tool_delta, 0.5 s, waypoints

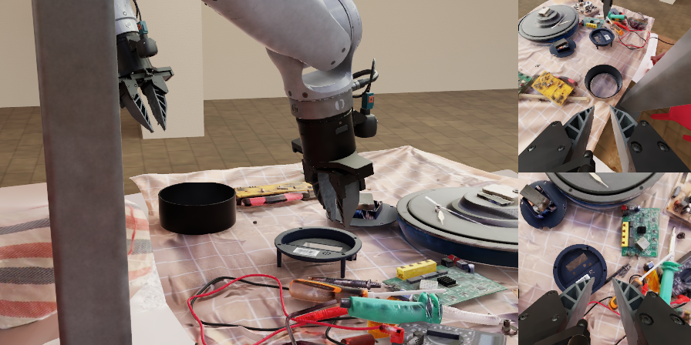R 103 343 935, 18 98 11, 51 1 -86, 27. L -171 294 1223, 41 82 -39, -69 0 -72, 24. Camera 431, 0 29 96, 100 0 0

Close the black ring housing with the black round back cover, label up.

R495502534500500500501 L500500500500500500499
